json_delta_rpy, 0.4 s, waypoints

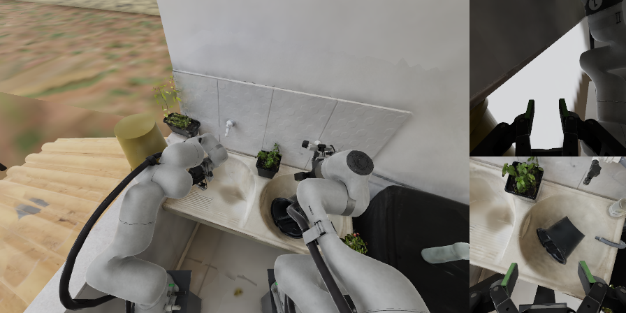R 342 -366 398, 46 0 -89, -1 -100 0, 91. L 410 257 241, -69 72 6, -67 -66 34, 42. Camera -117 -41 1072, 66 -1 -75, -1 -100 0

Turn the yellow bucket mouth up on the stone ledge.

{"left": {"position": {"x": 61.9, "y": -12.6, "z": -34.6}, "rotation": {"roll": 11.0, "pitch": 28.5, "yaw": -0.9}}}
